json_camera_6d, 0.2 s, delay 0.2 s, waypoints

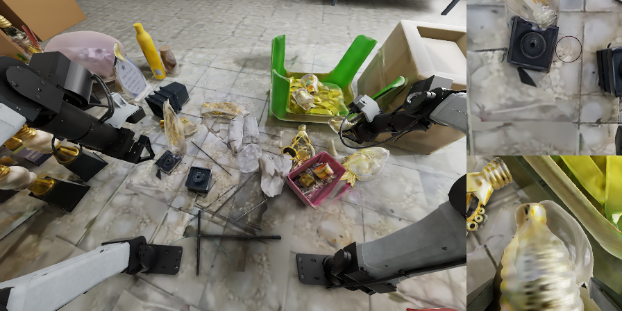R 416 -100 550, -26 -5 97, 73 -67 16, 61. L -268 -14 411, 11 28 95, 95 25 -18, 97. Camera 541, -2 -50 -87
{"right": {"position": [0.416, -0.100, 0.550], "rotation": [-0.635, -0.743, -0.209, 0.728, -0.667, 0.157], "gripper": 0.061}, "left": {"position": [-0.268, -0.014, 0.411], "rotation": [0.293, -0.925, 0.241, 0.950, 0.254, -0.180], "gripper": 0.097}}

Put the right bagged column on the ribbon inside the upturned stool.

{"right": {"position": [0.394, -0.124, 0.506], "rotation": [-0.388, -0.918, -0.080, 0.915, -0.394, 0.083], "gripper": 0.056}, "left": {"position": [-0.268, -0.014, 0.411], "rotation": [0.306, -0.923, 0.235, 0.946, 0.266, -0.184], "gripper": 0.098}}
